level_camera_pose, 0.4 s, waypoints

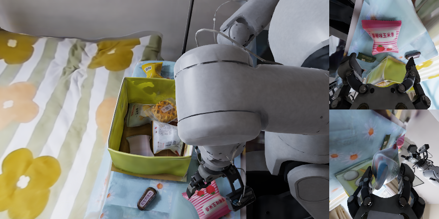R 190 811 681, -18 58 -80, 35 -72 -60, 74. L 124 820 397, 0 100 1, -87 0 -49, 120. Camera 923, 0 77 63, 100 0 0
R547703420482558420535428440074 L531705349500600501413500451120

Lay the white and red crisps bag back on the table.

R548706418484558420515421440071 L531705349500600500412500452121
